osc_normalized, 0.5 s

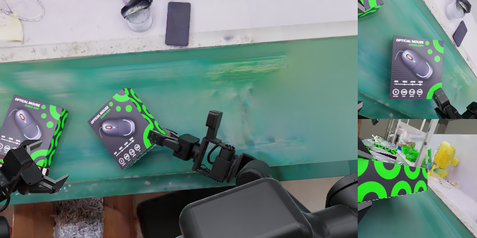R 308 78 89, 65 73 -22, 15 -41 -90, 57. L 309 340 173, 27 -65 -71, -92 -39 0, 107. Camera 158 56 1080, 17 -5 -98, -29 -96 0

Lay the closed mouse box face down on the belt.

[-0.006, -0.022, 0.176, -0.141, -0.162, 0.047, 0.71, 0.000, 0.000, -0.002, 0.000, 0.000, 0.000, -1.00]
